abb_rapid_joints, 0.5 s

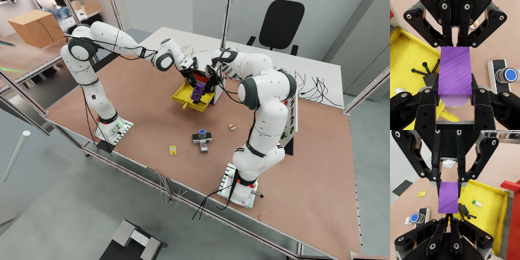R joints 41 11 -6 -112 42 115 -100, 391 -68 261, -36 47 -80, 88 45 -13, 8. L joints -36 2 -16 -123 -25 152 26, 376 -23 314, 12 -51 -85, -88 -46 15, 37. Camera -466 -403 1069, 53 25 -81, 43 -90 0
T_ROB_R: MoveAbsJ [41.2,10.7,-5.7,-111.8,41.8,114.9,-100.2], vmax, fine, tool0;
T_ROB_R: g_MoveTo 8.2;
T_ROB_L: MoveAbsJ [-36.4,2.0,-16.4,-122.6,-25.2,152.3,26.4], vmax, fine, tool0;
T_ROB_L: g_MoveTo 37.2;

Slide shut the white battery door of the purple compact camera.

T_ROB_R: MoveAbsJ [41.8,12.1,-4.9,-114.3,43.5,118.8,-102.2], vmax, fine, tool0;
T_ROB_R: g_MoveTo 0.0;
T_ROB_L: MoveAbsJ [-36.5,2.0,-16.4,-122.5,-25.1,152.6,26.3], vmax, fine, tool0;
T_ROB_L: g_MoveTo 0.2;
